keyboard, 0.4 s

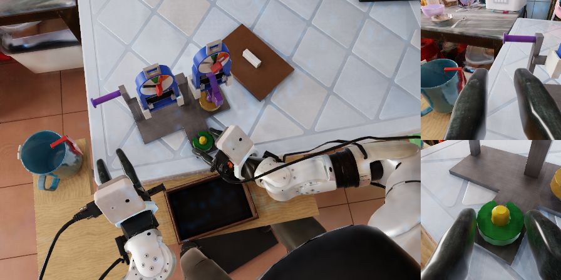R -9 630 157, -75 39 53, 59 4 81, 40. L -156 504 98, -44 15 89, 90 1 44, 21. Camera 680, 0 97 25, 100 0 0

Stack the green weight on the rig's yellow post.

R> a1 r3 w2 j1 z12
